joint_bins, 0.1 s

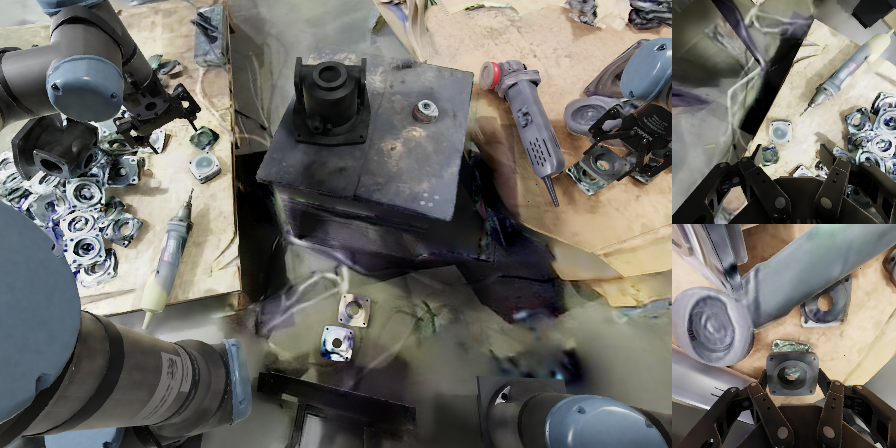R joints -99 -102 -105 -70 98 41, 485 -515 261, -11 15 -98, -77 -64 -1, 76. L joints -72 -95 -111 -64 90 158, 505 365 283, 0 0 -100, -64 77 0, 88. Camera 72 -1 871, 40 4 -92, 4 -100 -2

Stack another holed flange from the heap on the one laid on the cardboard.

128 127 127 129 128 128 149 128 128 128 128 128 128 255
